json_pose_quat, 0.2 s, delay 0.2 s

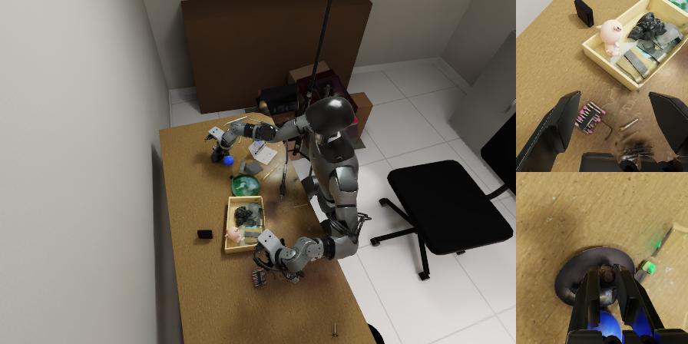R 384 -312 29, 34 -36 -87, -77 -63 -4, 14. L 284 249 132, 41 -55 -72, -80 -60 1, 72. Camera 378 626 1079, -11 -59 -80, -98 17 1
{"right": {"position": [0.384, -0.312, 0.029], "rotation": [0.091, 0.871, -0.420, 0.239], "gripper": 0.014}, "left": {"position": [0.284, 0.249, 0.132], "rotation": [0.168, 0.832, -0.413, 0.332], "gripper": 0.072}}

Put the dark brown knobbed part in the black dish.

{"right": {"position": [0.384, -0.312, 0.032], "rotation": [0.090, 0.871, -0.419, 0.239], "gripper": 0.029}, "left": {"position": [0.284, 0.250, 0.132], "rotation": [0.168, 0.831, -0.413, 0.332]}}
